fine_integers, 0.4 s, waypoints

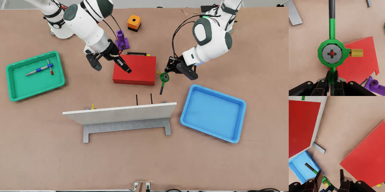R 426 -59 244, 18 47 -86, -77 -48 -42, 38. L 381 151 139, -3 -63 -77, -30 -73 61, 11. Camera 850 35 1043, -33 -1 -94, 0 100 -1
42582,-5907,24367,-23247,11886,766,3792,38085,15060,13945,24286,-3795,955,1135

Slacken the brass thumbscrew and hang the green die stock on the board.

41256,-2657,24112,-21278,13994,2982,3818,35659,10016,15241,23824,-822,401,0
